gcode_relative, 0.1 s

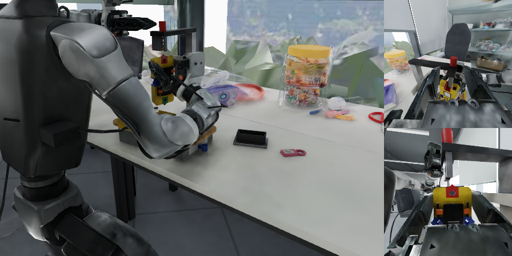R 259 -53 211, 7 87 48, 100 -6 -2, 64. L 245 -23 301, 36 -93 -1, -93 -36 1, 43. Camera -289 -607 359, 71 59 -38, 64 -77 0

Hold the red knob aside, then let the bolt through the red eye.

T1 G91 G1 X-1.0 Y-1.2 Z1.3 A-0.3 B-0.2 C0.4 S23.2
T2 G91 G1 X1.8 Y-7.3 Z0.3 A-0.3 B-0.1 C0.1 S31.6
